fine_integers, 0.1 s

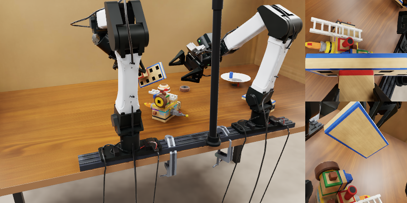R 225 -9 197, -8 97 -21, 91 15 38, 95. L 220 148 211, 5 -72 -70, -71 -52 48, 31. Camera -722 420 517, 87 -30 -40, -33 -95 -1
22453,-936,19662,-10412,-17088,-13075,9504,22004,14774,21109,22119,-8910,4366,3096

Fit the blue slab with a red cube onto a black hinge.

22075,-272,20227,-8568,-18440,-14541,9580,22012,14756,21125,22127,-8918,4380,0
